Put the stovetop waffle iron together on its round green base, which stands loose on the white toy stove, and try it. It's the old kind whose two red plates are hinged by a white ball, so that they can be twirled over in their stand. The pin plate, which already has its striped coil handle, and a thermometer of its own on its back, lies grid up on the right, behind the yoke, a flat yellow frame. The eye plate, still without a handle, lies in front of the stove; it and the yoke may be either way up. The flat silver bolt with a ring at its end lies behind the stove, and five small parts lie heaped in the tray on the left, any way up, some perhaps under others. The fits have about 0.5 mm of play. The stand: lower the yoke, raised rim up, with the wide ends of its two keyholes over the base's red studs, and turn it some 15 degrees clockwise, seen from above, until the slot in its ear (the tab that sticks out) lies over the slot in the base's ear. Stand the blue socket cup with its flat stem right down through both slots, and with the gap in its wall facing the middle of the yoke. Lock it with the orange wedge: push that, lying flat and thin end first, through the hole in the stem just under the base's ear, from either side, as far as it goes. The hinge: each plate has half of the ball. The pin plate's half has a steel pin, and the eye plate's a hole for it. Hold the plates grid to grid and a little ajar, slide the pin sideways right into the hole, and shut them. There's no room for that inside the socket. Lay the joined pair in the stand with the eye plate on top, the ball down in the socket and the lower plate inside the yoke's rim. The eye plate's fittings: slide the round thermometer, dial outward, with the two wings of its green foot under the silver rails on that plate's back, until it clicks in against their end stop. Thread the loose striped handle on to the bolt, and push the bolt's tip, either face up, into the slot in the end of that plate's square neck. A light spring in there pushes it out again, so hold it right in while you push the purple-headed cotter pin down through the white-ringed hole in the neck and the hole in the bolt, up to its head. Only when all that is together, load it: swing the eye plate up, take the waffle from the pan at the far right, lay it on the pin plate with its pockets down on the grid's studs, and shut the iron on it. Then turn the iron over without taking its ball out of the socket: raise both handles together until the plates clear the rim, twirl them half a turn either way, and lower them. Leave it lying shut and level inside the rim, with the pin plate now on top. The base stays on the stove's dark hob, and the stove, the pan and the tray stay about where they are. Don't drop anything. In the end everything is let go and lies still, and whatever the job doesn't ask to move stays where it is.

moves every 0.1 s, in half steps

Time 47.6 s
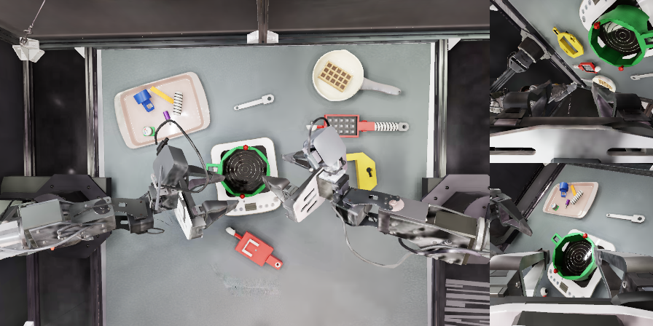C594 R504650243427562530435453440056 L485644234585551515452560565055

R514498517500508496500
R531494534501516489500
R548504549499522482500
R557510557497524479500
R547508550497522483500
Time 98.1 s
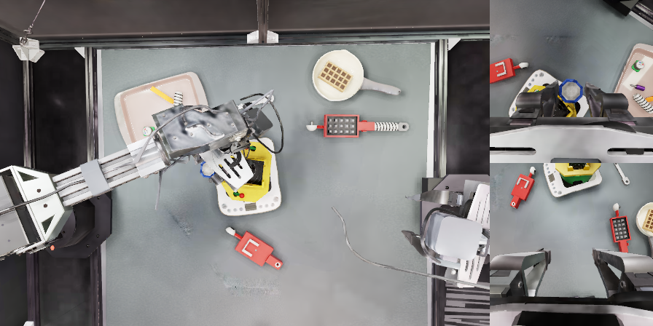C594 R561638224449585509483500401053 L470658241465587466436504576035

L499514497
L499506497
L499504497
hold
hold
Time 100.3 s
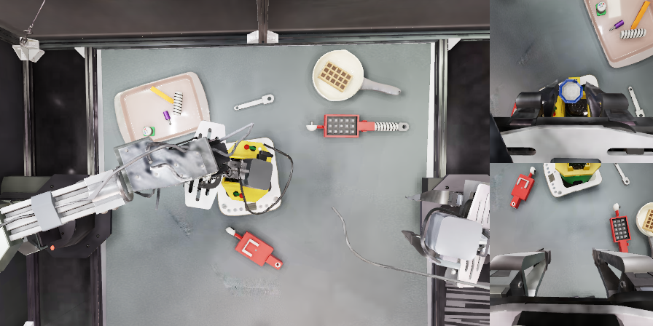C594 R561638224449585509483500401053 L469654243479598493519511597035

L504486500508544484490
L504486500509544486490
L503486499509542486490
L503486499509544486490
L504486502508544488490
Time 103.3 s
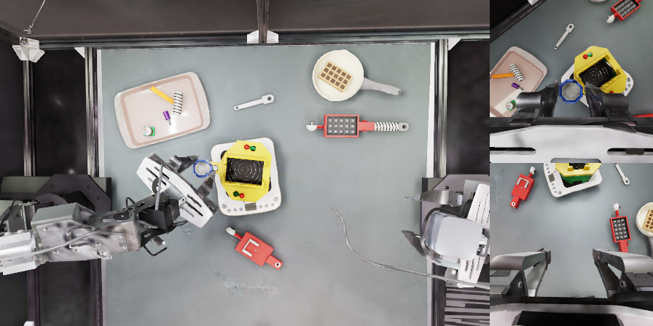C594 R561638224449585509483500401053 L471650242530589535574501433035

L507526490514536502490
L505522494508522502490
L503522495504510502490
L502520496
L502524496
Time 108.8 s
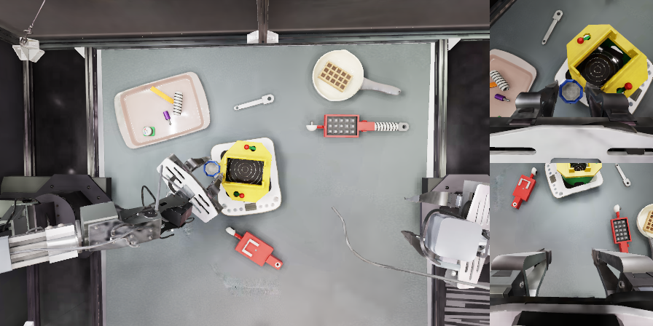C594 R559636223448585508485500401049 L472670241533587537566507425040

R442462497498490510488 L502500501500500500511
R424468498497488512492
R419476500494490513495
R417482503494492513493
R415486507496492514494
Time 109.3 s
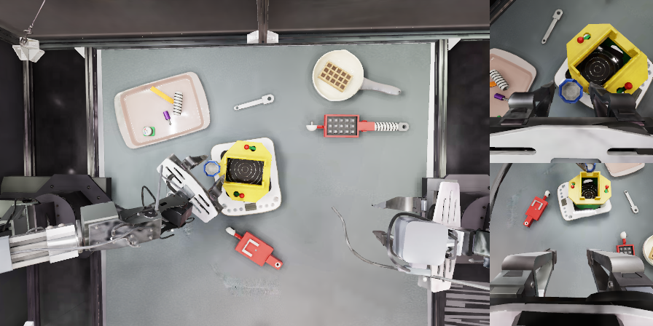C594 R543632223442582501494497400036 L472670241533587537566507425046

R414490509496492514500
R415496513496494514494 L497484497
R416498519498496514494 L495468491
R418498520498498514500 L494456489
R421502523498500514494 L492456498497492497500
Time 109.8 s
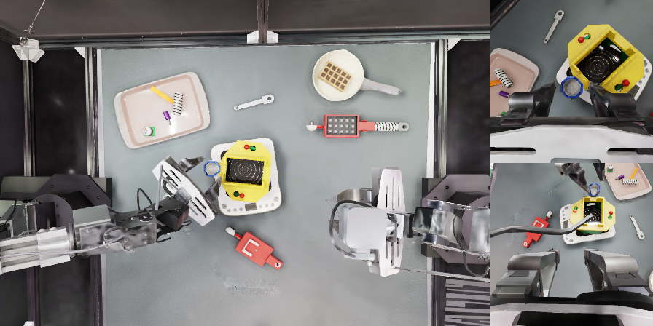C594 R525634226437577496499495400029 L470667240532587537566508425046

R422508526498500514494 L489462510494484495500
R424510531500500515500 L485466517493480497500
R427514534500504513494 L486476526491474496494
R430516538500506513495 L483484532488472497494
R433518540500506513500 L485488533488470497500
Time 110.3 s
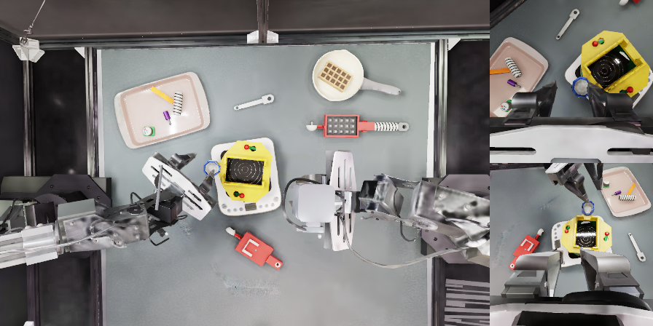C594 R509641232431573497499495400020 L467663244527589536577503436041

R439522542503506512500 L485490533488470497500
R442528544504508511500 L486494531488470497500
R445528543504508511500 L484496530488470497500
R452532546505510509500 L486496531488470497500
R457538546506510507500 L486500531487470499500
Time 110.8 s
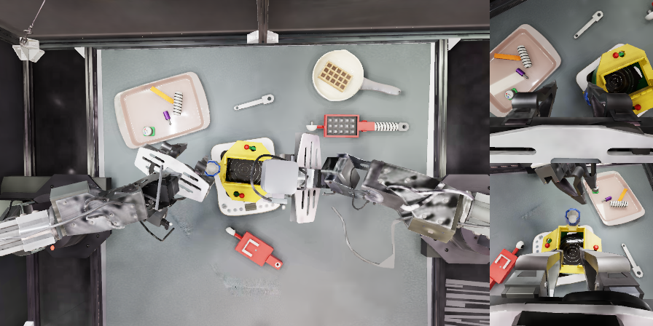C594 R498652241429570502495498400020 L463663250520592533589497454041

R461536546506510507500 L486502531487470499500
R473542534505508504500 L482504534486466498495
R482548525503508503500 L479506536484462497495
R491546516501504503500 L477506540482458496495
R497546505 L477506540480456495500
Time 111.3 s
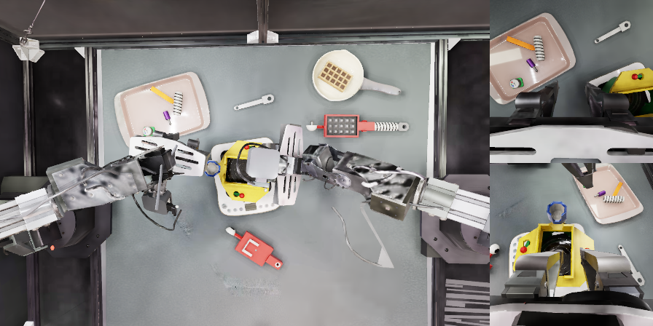C594 R492665247429570506493501400020 L459664257513595527598492479035

R504524502 L478506538480458495500
R505504503498504504500 L479506536482458496500
R505492503 L479506536482456496500
R505490503 L479508536480456495500
R506490501 L479506536481456493500
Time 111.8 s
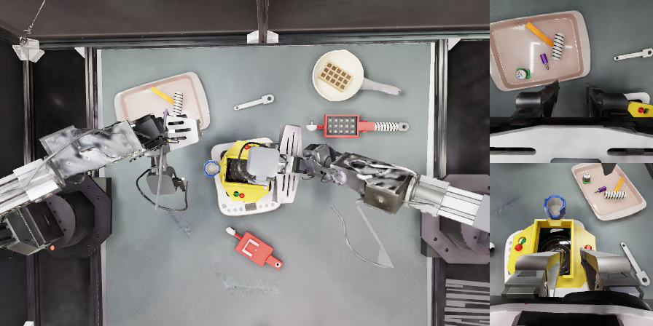C594 R492668247428569507491501400020 L453667264508598516599490512035

R505490503 L479508536481458493500
R504490500 L480506535481458493494
R502486501 L480508535483458494494
R500488500 L480508535481456493495
R499492502 L480508535481458493500
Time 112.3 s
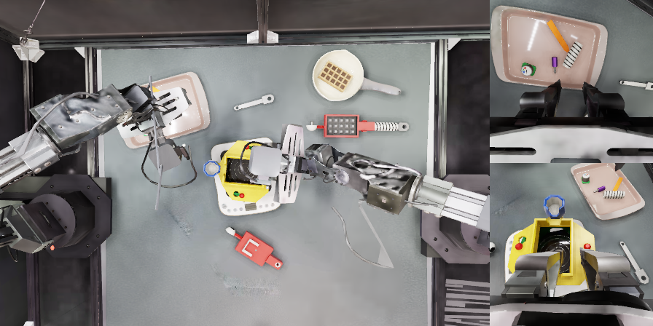C594 R493668247428569507491501400020 L448670271508600505590491543028

R499496497 L481508537482458492500
L479510536482458492500
L481510537482456492500
L481510537482456492500
L479516536482458492500
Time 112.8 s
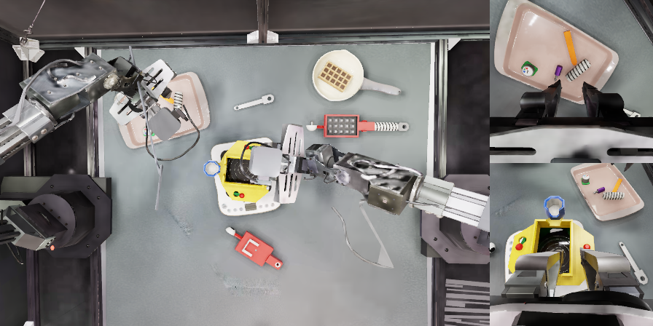C594 R493667247428569507491501400020 L444673278513599494571495570028

L479518536482458492500
L483528532487466494500
L491532524492474494500
L496530518494482495500
L498528510497488497500
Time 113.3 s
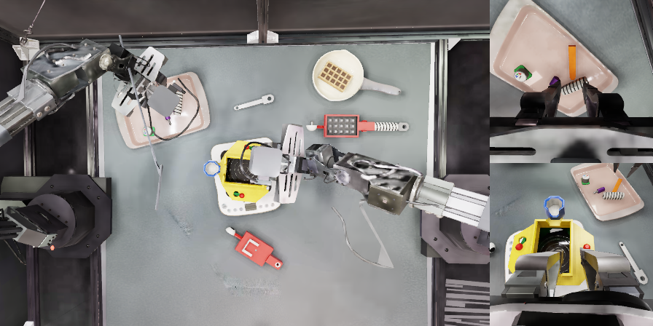C594 R493667247428569507491501400020 L441680283517598489556499583028

L498524504499494497500
L500520500
L496518498
L496516498
L495518497
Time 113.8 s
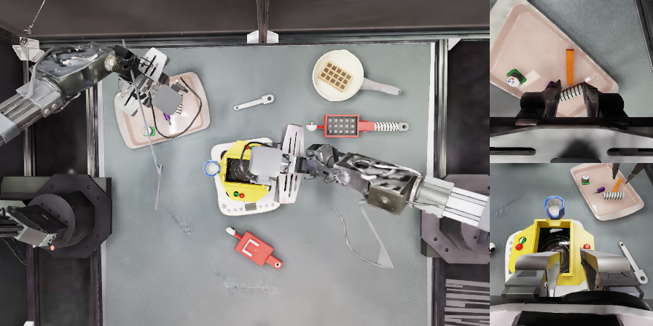C594 R493667247428569507491501400020 L441684284518598490555499584028

L495518496
L495512497
L495506497
L496502498
L496502498
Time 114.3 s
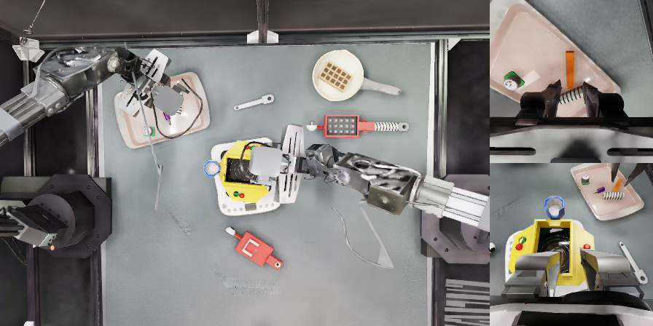C594 R493667247428569507491501400020 L441686284518598489555499584028

L497500497
L497500497
L497500497
hold
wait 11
R499508502 L498512504
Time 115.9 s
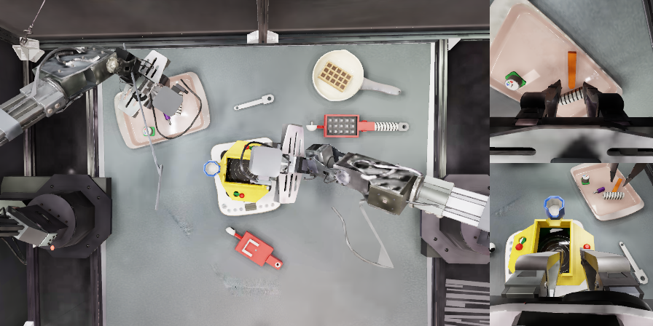C594 R493667247428569507491501400020 L441687284519598489554499584028

R497516501 L498520504498498499500
R498516499 L498522504
R501522498 L496528498
R503524499 L497528497
R505526498 L497528497
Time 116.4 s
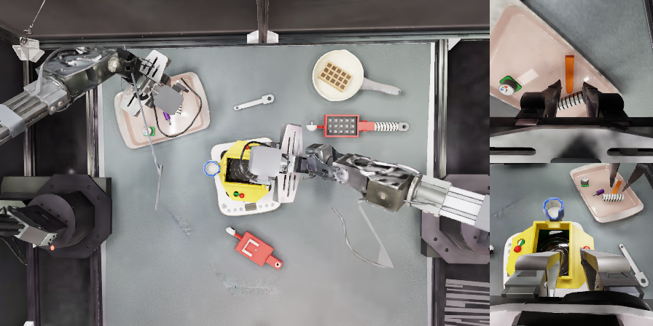C594 R492668248427567508491501400020 L441690285520598490554498584028

R505526498 L499526497
R503528497 L497522497
R503532497 L497516497
R505528498 L498512495
R505524498 L497512497
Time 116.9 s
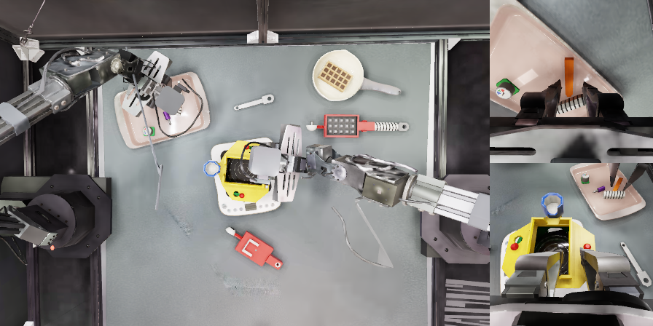C594 R492670248427567508491501400020 L441691285520598490554498584028

R505518498 L497510497
R504518495 L497510497
R506518496 L497508497
R505518498 L499504497
R503510499 L499504497
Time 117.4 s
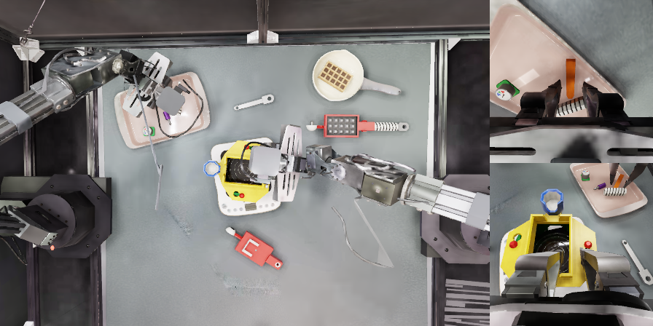C594 R493672247427568508490501400020 L441692284519598489554499584028

R501506498499498497479 L498502499500500500473
R501502498498500499479 L500500500500500500473
R500502500500500500492 L501502498500500500486
L501500498500500500490
L500500500500500500490
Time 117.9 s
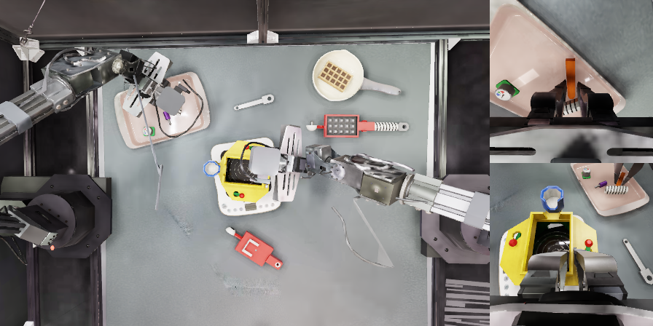C594 R493672247428569507491501400004 L441692284519598489553499585011

L501502498500500500490
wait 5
L500474500
L501448498
L510430483501486503490
L523420473505472504490
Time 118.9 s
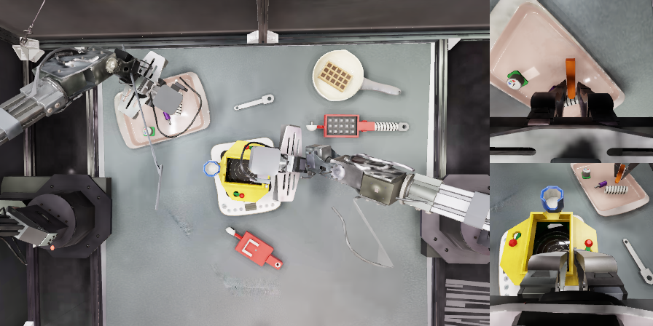C594 R493672247428569507491501400004 L440686282518598488547502588011

L532434460506466505490
L534452450506464505490
L531466448505462504490
L528474449505462503490
L525478450506462501490
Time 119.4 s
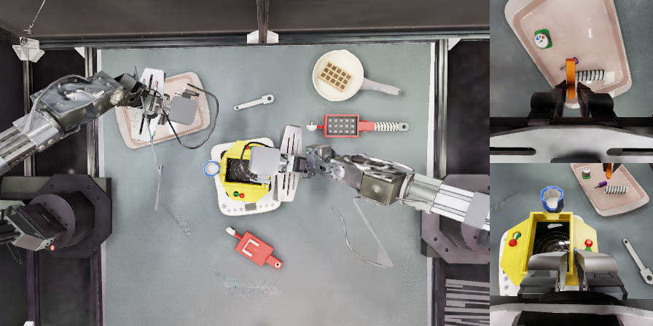C594 R493672247428569507491501400004 L446679271515599496516502599011

L524480452509460500490
L523484451507460499490
L523488449506462496490
L521490450507460494490
L521492450507460494490
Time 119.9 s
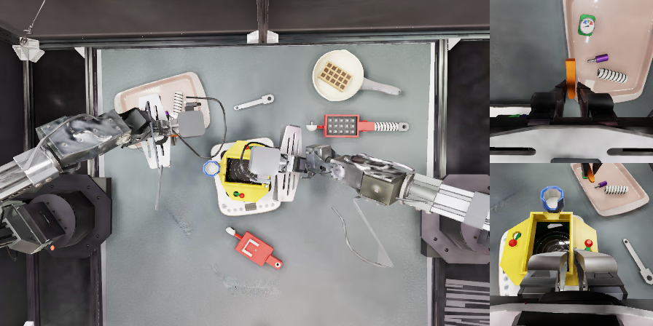C594 R493672247428569507491501400004 L449678260515599504481499598011

L521498450506462492490
L519504449504462491490
L516516450502464490490
L516528452501466489490
L512522470502480492490
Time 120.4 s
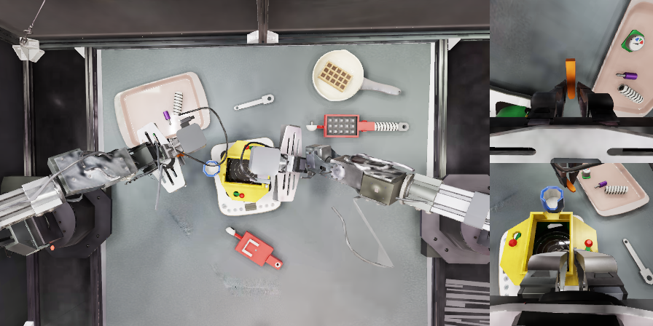C594 R493672247428569507491501400004 L452681249518598510452500588011

L508526488502494496490
L503534497
L503536499
L504532500
L504526502
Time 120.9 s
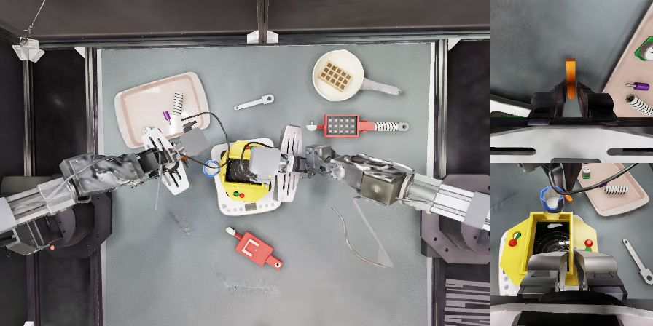C594 R493672247428569507491501400004 L453688248519598510450501587011

L504522502
L504518502
L502518501
L504512500
L504510502
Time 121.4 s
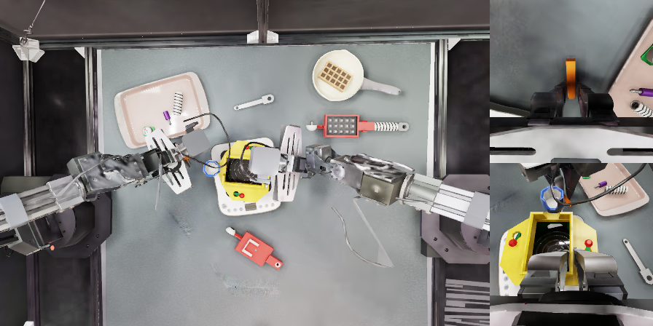C594 R493672247428569507491501400004 L453692248519598510450501587011

L502512501
L502508501
L504504502
hold
hold
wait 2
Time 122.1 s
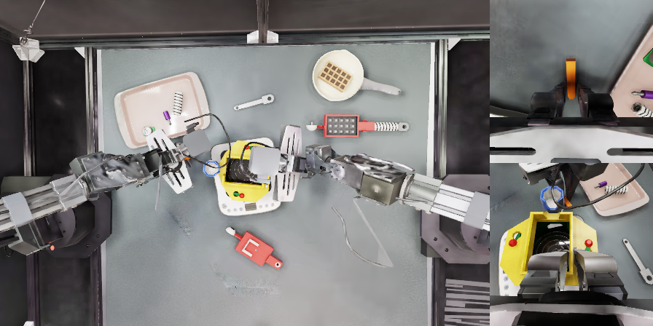C594 R493672247428569507491501400004 L453693248519598510451500587011

hold
hold
hold
L500500500500500500514
L503498499500500500513
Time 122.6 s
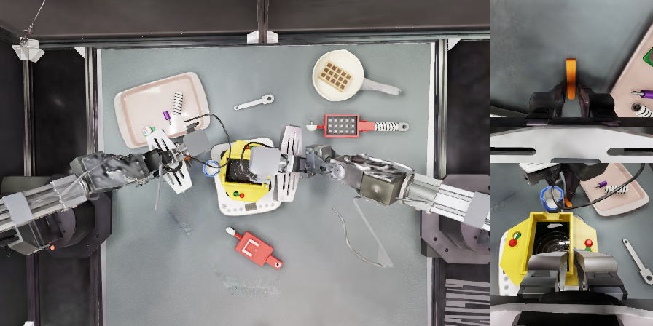C594 R493672247428569507491501400004 L453693248519598511451500587017

L502498501500500500510
hold
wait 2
L498476499
L496454498
L482430487
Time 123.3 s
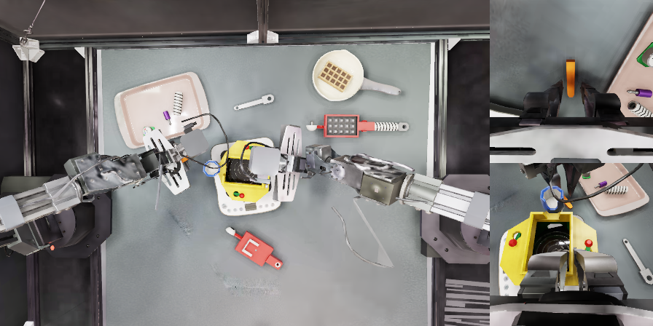C594 R493672247428569507491501400004 L451689247518598510450500587023

L466422478
L459456474
L458492476
L468510483
L484516491
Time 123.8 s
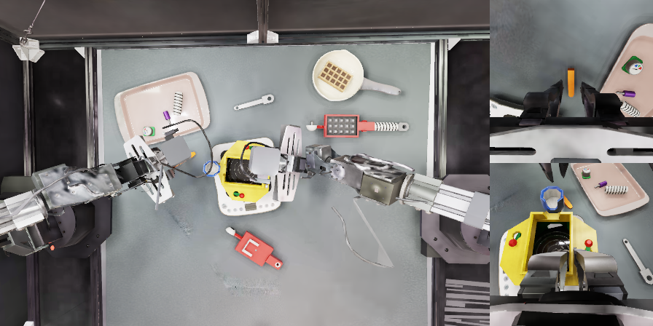C594 R493672247428569507491501400004 L445682244519598511450500587023

L492520494
L495522496
L495524496
L493526497
L495524497
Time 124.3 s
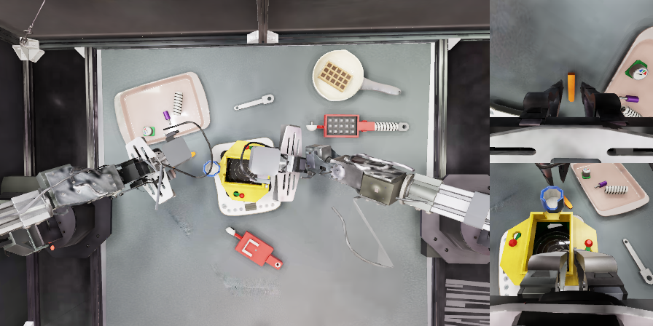C594 R493672247428569507491501400004 L445686243520597511450500587023

L495522497
L495516497
L495510497
L495508497
L495506497
L495506497
L495506497
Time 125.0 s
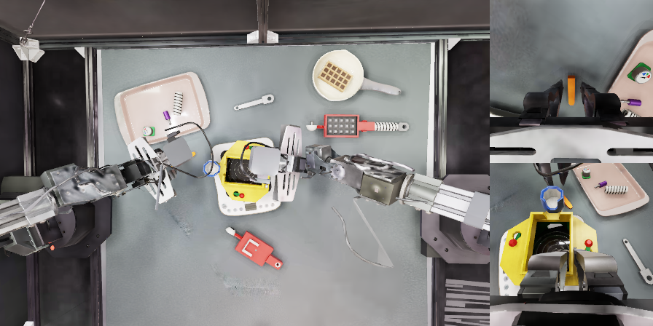C594 R493672247428569507491501400004 L444688243520597511451500587023

L496504498
hold
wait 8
L500506500503498499500
L500514500505496498500
L499514497
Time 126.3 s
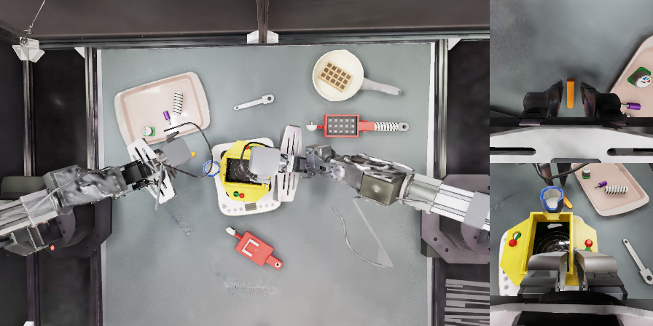C594 R493672247428569507491501400004 L444690243519597513449499586023

L498514499
L498514499
L498516499502500501500
L498518499
L499512497
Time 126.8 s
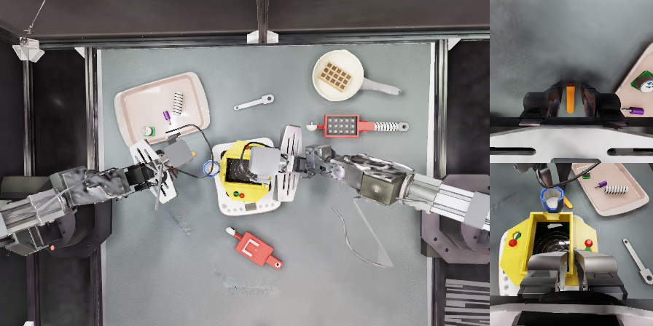C594 R493672247428569507491501400004 L444693243519597514449498586023

L500506500
hold
hold
hold
L498502499500500500477
L498502499500500500477
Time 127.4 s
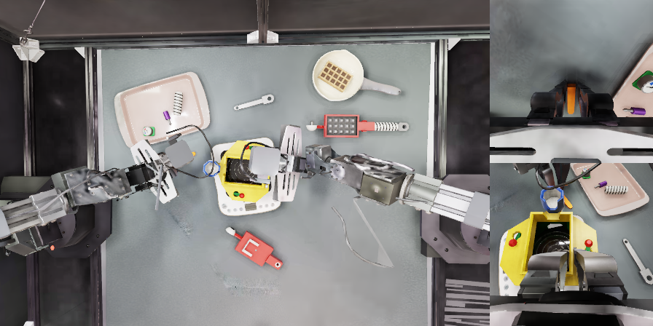C594 R493672247428569507491501400004 L444693243520597514449498586011

L500500500500500500489
L500500500500500500490
L498500499500500500490
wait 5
L501478494500496500490
L500454487497494501490
L510446463496484500490
L524450443493472501490
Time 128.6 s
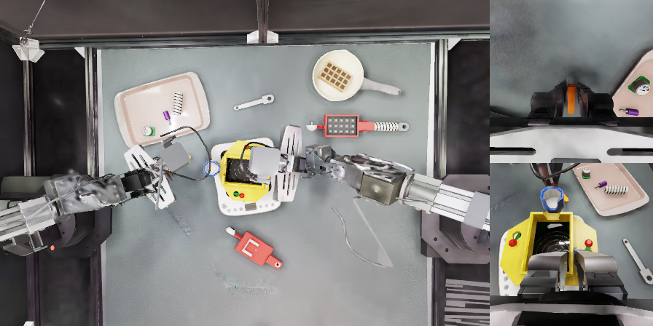C594 R493672247428569507491501400004 L443688239516598513442499581011

L525466454496480500490
L529472456497478501490
L532474455499468502490
L540474446502464501490
L543478445502464501490
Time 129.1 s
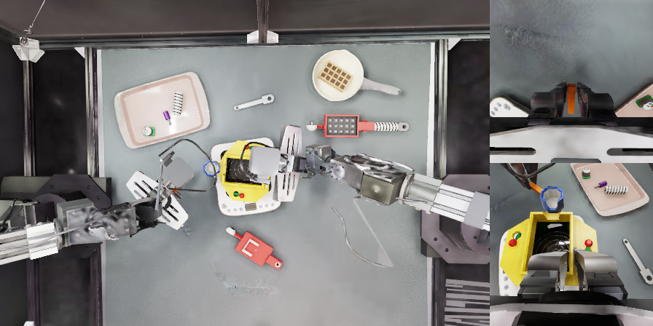C594 R493672247428569507491501400004 L447684227510599514423498563011

L545480450504464500490
L545480455507464499490
L548480458508464497490
L553480461511464496490
L556482464512464492490
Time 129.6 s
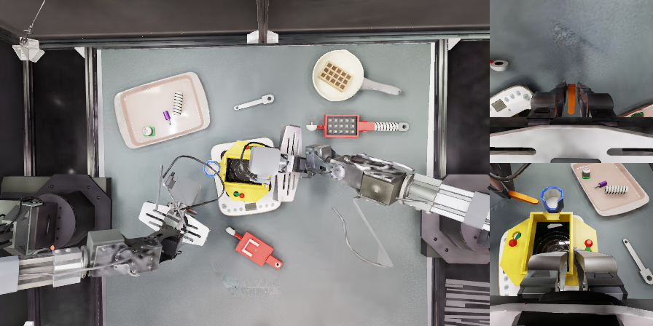C594 R493672247428569507491501400004 L456682218504597522407496535011

L560482466513464491490
L561484478512468488490
L556484488511472490490
L548484496510478489490
L534486507506488492490
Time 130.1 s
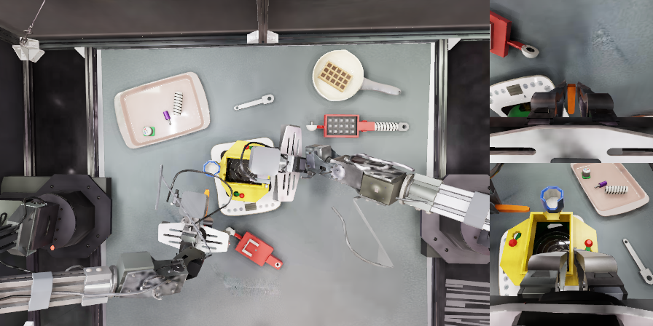C594 R493672247428569507491501400004 L465681214504595531401500513011

L525488514504496495490
L520486518
L517488521502496496490
L516488523502496496490
L517488521
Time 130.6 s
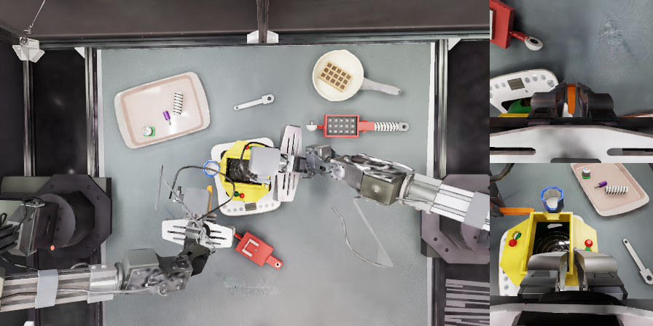C594 R493672247428569507491501400004 L467681217504595532401500510011

L517488521503498495490
L515488516
L513488510
L510488507
L510488507
